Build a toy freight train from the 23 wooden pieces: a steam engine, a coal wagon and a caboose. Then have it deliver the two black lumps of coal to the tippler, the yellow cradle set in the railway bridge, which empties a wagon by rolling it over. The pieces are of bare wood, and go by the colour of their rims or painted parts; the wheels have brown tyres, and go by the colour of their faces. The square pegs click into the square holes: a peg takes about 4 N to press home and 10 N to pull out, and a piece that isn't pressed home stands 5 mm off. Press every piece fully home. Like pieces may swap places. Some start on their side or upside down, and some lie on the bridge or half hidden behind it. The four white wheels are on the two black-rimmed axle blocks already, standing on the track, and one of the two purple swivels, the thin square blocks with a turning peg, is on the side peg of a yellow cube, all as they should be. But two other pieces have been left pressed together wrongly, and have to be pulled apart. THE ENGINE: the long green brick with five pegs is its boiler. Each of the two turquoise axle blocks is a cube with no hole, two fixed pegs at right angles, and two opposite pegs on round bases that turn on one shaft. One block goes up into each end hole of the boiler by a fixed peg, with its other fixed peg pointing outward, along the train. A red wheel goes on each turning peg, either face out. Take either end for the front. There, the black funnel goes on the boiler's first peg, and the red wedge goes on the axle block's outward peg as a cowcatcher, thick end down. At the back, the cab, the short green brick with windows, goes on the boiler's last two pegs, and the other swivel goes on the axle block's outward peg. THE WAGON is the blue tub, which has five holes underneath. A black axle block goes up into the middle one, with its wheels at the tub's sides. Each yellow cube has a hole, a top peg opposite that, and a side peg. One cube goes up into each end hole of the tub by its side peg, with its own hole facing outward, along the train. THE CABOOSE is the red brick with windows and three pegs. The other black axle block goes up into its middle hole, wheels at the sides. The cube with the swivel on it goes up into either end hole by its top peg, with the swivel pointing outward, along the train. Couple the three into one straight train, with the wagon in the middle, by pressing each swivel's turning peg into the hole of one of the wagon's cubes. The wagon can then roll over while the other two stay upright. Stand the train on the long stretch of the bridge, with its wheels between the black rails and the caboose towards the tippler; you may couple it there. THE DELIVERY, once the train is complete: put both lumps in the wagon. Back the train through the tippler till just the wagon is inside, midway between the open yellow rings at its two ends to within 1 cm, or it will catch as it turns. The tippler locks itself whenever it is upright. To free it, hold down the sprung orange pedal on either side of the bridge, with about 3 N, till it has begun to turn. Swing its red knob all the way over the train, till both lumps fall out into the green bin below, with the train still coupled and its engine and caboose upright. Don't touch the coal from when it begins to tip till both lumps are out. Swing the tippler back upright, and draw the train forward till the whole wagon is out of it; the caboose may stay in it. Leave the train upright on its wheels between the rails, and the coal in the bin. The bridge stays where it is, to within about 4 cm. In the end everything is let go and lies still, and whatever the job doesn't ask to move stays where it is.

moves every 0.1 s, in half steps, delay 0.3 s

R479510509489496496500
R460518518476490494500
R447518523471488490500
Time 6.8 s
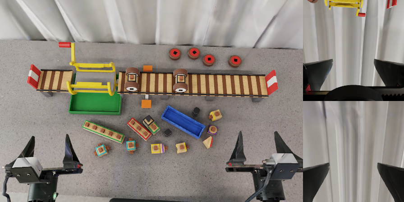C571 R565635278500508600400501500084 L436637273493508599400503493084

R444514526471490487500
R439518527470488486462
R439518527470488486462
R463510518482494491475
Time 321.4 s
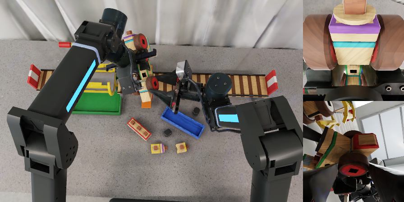C571 R498656319402503519481470407052 L493659332550586510587450499031

R484506484498492501490 L556468480495508475490
R488502489503494503490 L540480485496506483490
R491502489504494505490 L535482486497506484490
R494500492505496503490 L524490491498504491490
R496498495505496503490 L513496494498502494490
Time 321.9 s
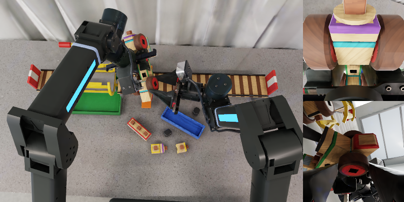C571 R498656319402502519481471406052 L493659332550586510587450499031

R497496497505496503490 L506500498500502497490
R500496497505498503490 L502504499500500500490
R500496497 L497506500500500503490
R502494499 L493508501
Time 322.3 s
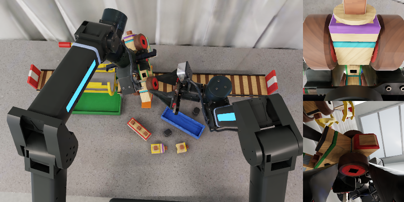C571 R498656319402500519482473405052 L493659332550586510587450499031

R503494500499500496490 L488510502501498504490
R504492502491504489490 L484512503501498507490
R504490505487506487490 L478514505500498510490
R504488505491504489490 L474512506502498512490
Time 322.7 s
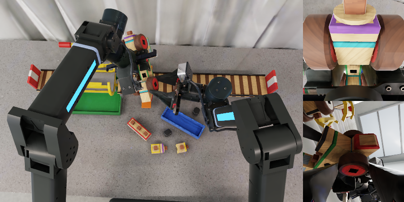C571 R498656319402499518483473405052 L494660332550586510587450499031

R504490505504502499490 L474514506503498513490
R503492503516498507490 L475516505503498513490
R501490502516498507490 L475516505502498514490
R501488502509498505490 L477514504500498513490
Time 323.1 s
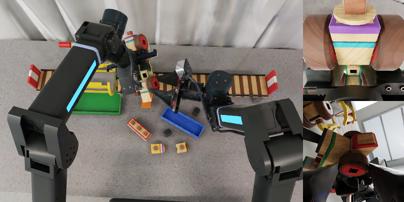C571 R498656319402507520479466409052 L494660332550586509586449499031

R501488502507500502490 L477512504502498512490
R501490502 L477514504502498512490
R503490503 L477514504502498512490
R503486503506500501490 L481510505502498509490
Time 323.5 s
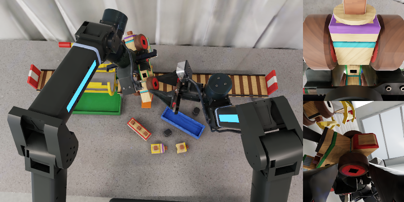C571 R498656319402503520480469407052 L494660332550586510587450499031

R503486503506500501490 L481510505502498509490
R503488503 L483508504502498509490
R503488503506500501490 L483508504502498509490
R504488502 L485508504502498509490
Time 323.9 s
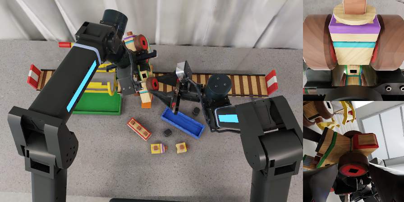C571 R498657319402503520480468407052 L494660332549586509587450499031

R504490502 L485510504501498507490
R504492502 L484510503501498507490
R504492502 L485510504501498507490
R501496502 L496504501500498503490
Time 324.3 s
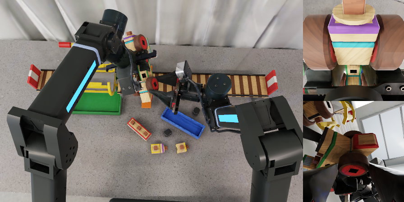C571 R498656319402503520480469407052 L493660332549587510587451499031

R499500498500500500490 L504500499499500498490
R499500498500500500516 L504500499
R499500498500500500516
R499500498500500500514
R495502494 L525492492497502487490
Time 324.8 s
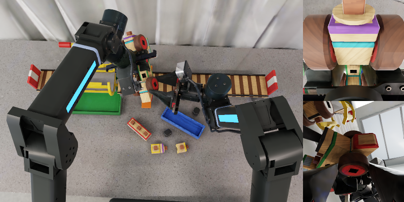C571 R498656319402503520480469407052 L493660332549587510587451499031

R492502494 L532492489497504487490
R493500495 L526492491497504490490
L515494496499502493490
L504496499
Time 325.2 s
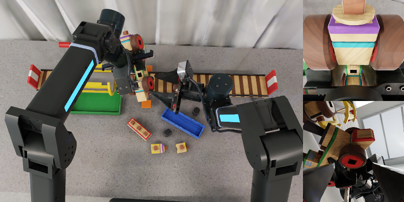C571 R499656320402503520480469407066 L490661333544589512589455500031

hold
R522502498
R543500493
R556496490500498497500
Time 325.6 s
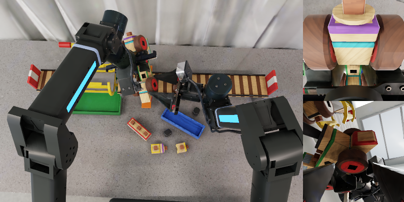C571 R498656319402503520480469407066 L493661332549587510587451498031

R554492489502494496500
R539492488502492493500 L514504517509500492490
R534494488501492492500 L527512532517502483490
R525492490500492490500 L539512543526506475490
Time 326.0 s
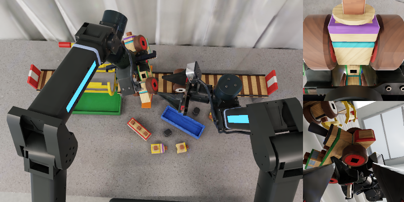C571 R506656318402504521479469407066 L493661332549587510587451498031

R521492491500490490500 L543510545531508472490
R518492490500490490500 L540504542533508470490
R518494490499492493500 L540498539534510469490
R517494489499492493500 L538490533537512469490
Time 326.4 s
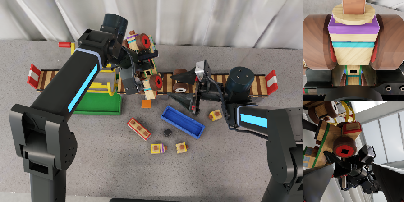C571 R512653317402509517481470406066 L498663336558580518582443492031

R515492490501492494500 L539486528537512469490
R514490488501492494500 L535484517537514472490
R514492488499492496500 L532478510538514471490
R515490490499494496500 L528476500538516471490
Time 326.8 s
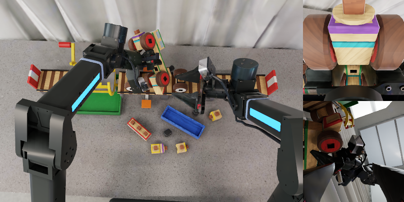C571 R515652317402515513483471406066 L504665341572563527569432475031

R515490490500494497500 L525472495539518472490
R514488491502492496500 L521468488541518474490
R514486491501492494500 L517468480540518477490
R517490489498494494500 L514472467539520478490
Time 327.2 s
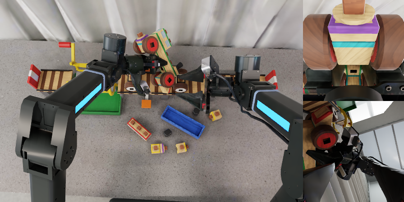C571 R517651316403520510484472405066 L509664341584544531554428456031

R519494489496494493500 L512468461542520478490
R518492490497492490480 L509468454543520480490
R517490489498490488480 L505468449543520480490
R513488484497488484488 L501470442543520483490
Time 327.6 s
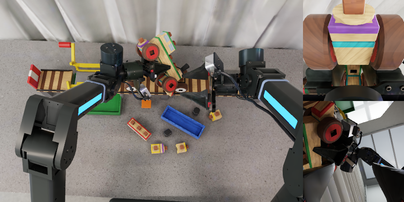C571 R520647315403524507487474404066 L512661336593525528537433436031

R510486484497486481500 L498472434543520485490
R506482482495484478500 L495478431541520487490
R502484480495484478500 L493476433541518487490
R499492483496488485500 L495482457532510492490
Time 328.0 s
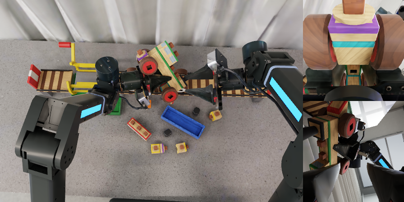C571 R523645314406533501490476403047 L512657325598508518520445419031

R496496485495490488500 L503488466526506494490
R495496488495492488500 L508492470522504495490
R494494489494492489500 L512492467522504495490
R495498491495494494500 L509494482515502496490
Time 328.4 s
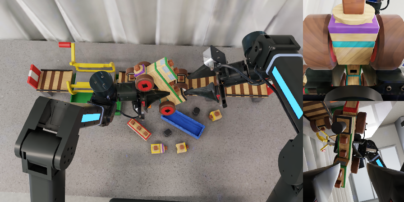C571 R523642312410544494496477403047 L512654313600500506506460408031

R494502492496496498500 L513496497509498498490
R489506493 L518498503506494498490
R488506495494500499500 L522498505504494499490
R489504496 L521498506506492498490
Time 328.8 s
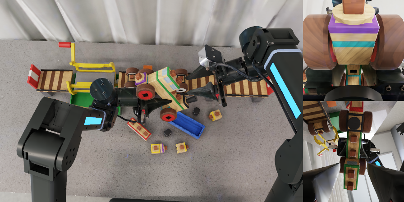C571 R522641311414550489499477403047 L513653307600497500499470405031

R490500498497500500500 L518498509506492498490
R492500496 L516496510506492498490
R491500495497500500500 L518498509506492498490
R492498496 L513498510504492499490
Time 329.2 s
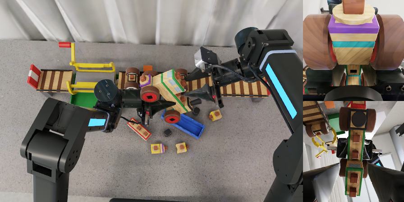C571 R520643310415551488500477403047 L516653305600497498497471404031

R496496498 L507500512503492497490
R499496498 L503500513503492497490
R499496498 L502498514503492497490
R499496498 L502498514503492497490
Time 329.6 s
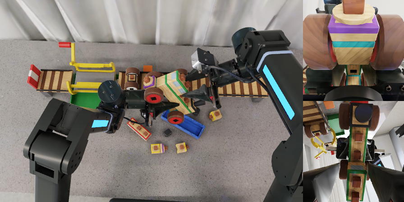C571 R519643310416552487500477403047 L519653304600496498497472404031

R499496498 L502498514503492497490
R499496498 L500500510502492499490
R499496498 L501500504
R499496498
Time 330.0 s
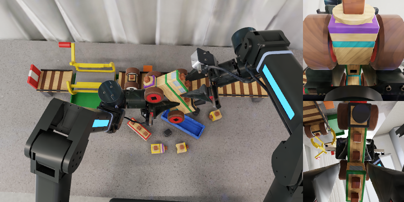C571 R519643310416552487500477403047 L519653305600496498497473404031

R500496500
hold
hold
hold
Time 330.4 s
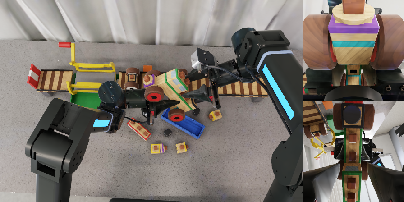C571 R519643310416552487500476403047 L519653306600495502500473404031

hold
R487508500499498498500
R477516501
R474518500499496498500
R479520499
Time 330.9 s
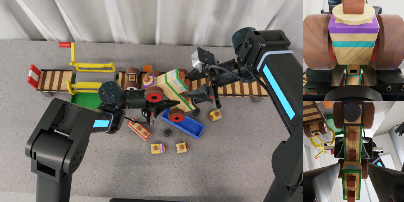C571 R519643310415552487500475403047 L519653306600495502501473404031

R484518500
R484516500
R484514500
R487512500
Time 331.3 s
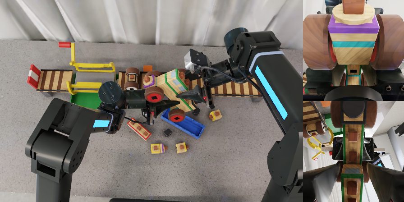C571 R515644309416552485501475403047 L519653306600495502501473404031

R487510500
R487510500
R489508499
R493504501
